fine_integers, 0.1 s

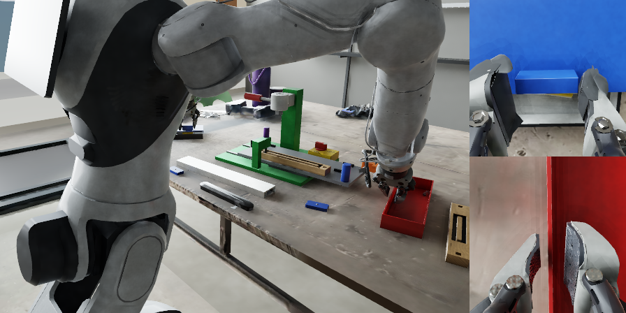R 475 -405 35, 56 15 -82, 26 -97 0, 18. L 445 443 46, 26 34 -90, 79 -61 -1, 45. Camera -370 -711 445, 64 68 -36, 73 -68 0
47526,-40476,3492,-28929,-3784,-9160,1769,44502,44300,4608,-25877,-12700,-5831,4529

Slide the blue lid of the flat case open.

47543,-40469,3500,-28917,-3793,-9148,1778,46021,46366,4410,-25906,-12718,-5791,0
